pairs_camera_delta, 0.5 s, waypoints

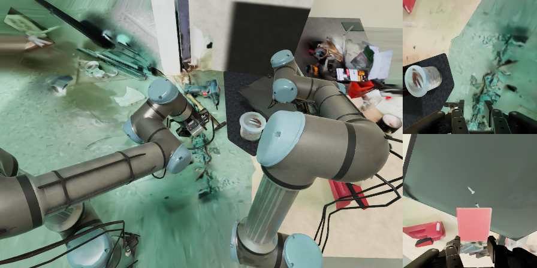R 449 -72 1024, 54 63 56, 29 -76 58, 46. L -4 -14 931, 34 34 88, -79 61 7, 34. Camera 966, 2 -57 -82

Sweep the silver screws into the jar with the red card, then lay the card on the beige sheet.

R: position x=-40 y=-12 z=+5 rotation rx=-0.9 ry=+3.1 rz=+0.5 grip=-40 | L: position x=+0 y=+0 z=+0 grip=+1
